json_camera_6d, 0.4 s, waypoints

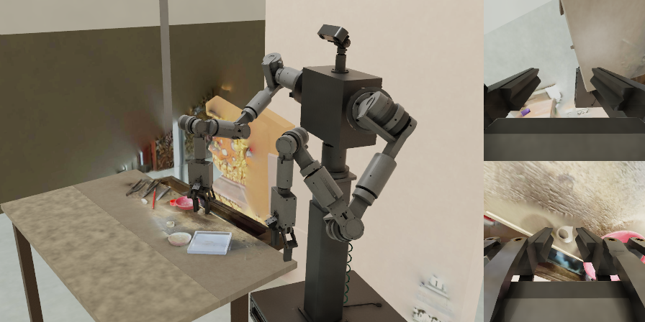R -161 195 1917, 0 94 35, -94 -12 32, 36. L 119 278 1449, -1 93 37, -34 -35 87, 74. Camera 861, 0 -94 -34
{"right": {"position": [-0.161, 0.195, 1.917], "rotation": [-0.344, 0.325, -0.881, -0.939, -0.119, 0.323], "gripper": 0.036}, "left": {"position": [0.119, 0.278, 1.449], "rotation": [-0.939, 0.117, -0.324, -0.344, -0.351, 0.871], "gripper": 0.074}}

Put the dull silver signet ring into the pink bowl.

{"right": {"position": [-0.161, 0.195, 1.917], "rotation": [-0.346, 0.325, -0.880, -0.938, -0.120, 0.324], "gripper": 0.024}, "left": {"position": [0.118, 0.277, 1.447], "rotation": [-0.938, 0.116, -0.326, -0.346, -0.350, 0.870], "gripper": 0.074}}
